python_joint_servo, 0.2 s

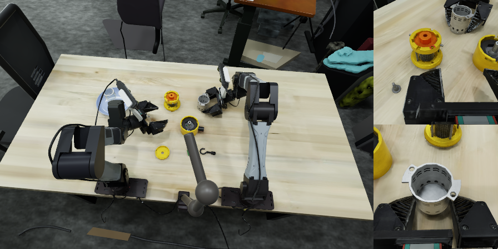R joints 3 144 107 -63 -59 -102, 427 -57 14, -14 85 -51, 98 17 1, 56. L joints 6 77 16 28 52 27, 307 133 92, 61 -72 -34, -76 -65 0, 74. Camera -170 -8 846, 50 3 -87, 9 -100 2
right.servo_j([0.061, 2.515, 1.873, -1.099, -1.029, -1.779])
right.gripper.move(0.056)
left.servo_j([0.107, 1.350, 0.279, 0.493, 0.899, 0.473])
left.gripper.move(0.074)

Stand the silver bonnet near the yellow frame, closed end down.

right.servo_j([0.068, 2.513, 1.857, -1.090, -1.038, -1.771])
right.gripper.move(0.045)
